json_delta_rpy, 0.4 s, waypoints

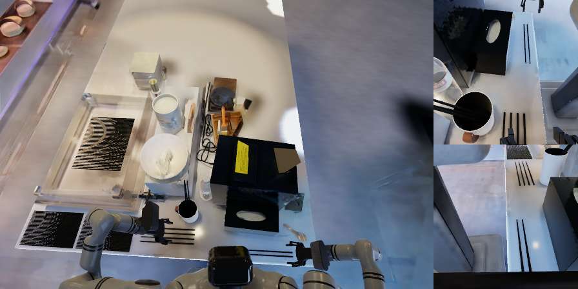R 118 -287 115, 6 62 -79, 100 -9 0, 64. L 216 236 221, 0 -50 -87, -100 1 0, 65. Camera 55 35 1245, 49 -1 -87, -4 -100 0

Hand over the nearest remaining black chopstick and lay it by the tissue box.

{"done": true}
